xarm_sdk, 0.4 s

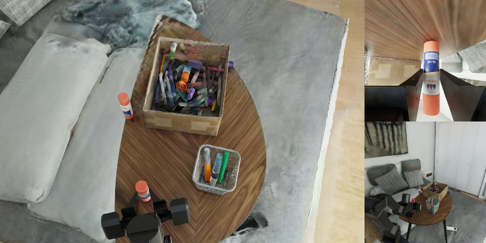R 306 114 56, 81 30 -50, -37 93 -3, 23. Camera 152 0 811, 43 7 -90, 17 -98 0
arm.set_servo_cartesian([306.2, 113.9, 56.1, -176.9, 60.2, -155.8])
arm.set_gripper_position(224)

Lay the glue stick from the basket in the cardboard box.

arm.set_servo_cartesian([306.7, 113.2, 121.8, -159.0, 56.0, -134.6])
arm.set_gripper_position(158)
